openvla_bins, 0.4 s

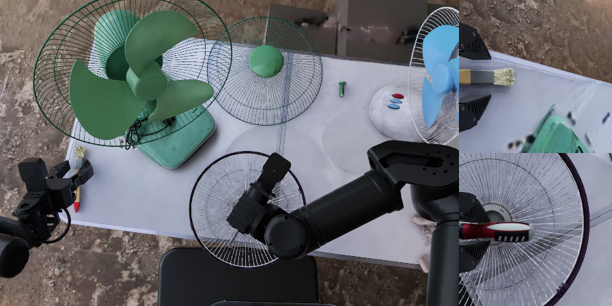R 56 151 916, 3 18 98, 83 55 -12, 26. L -424 35 991, -3 -43 90, 100 -4 1, 49. Camera 993, 0 -22 -98

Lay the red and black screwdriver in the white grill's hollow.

128 131 139 128 128 128 0 128 128 128 128 128 128 118
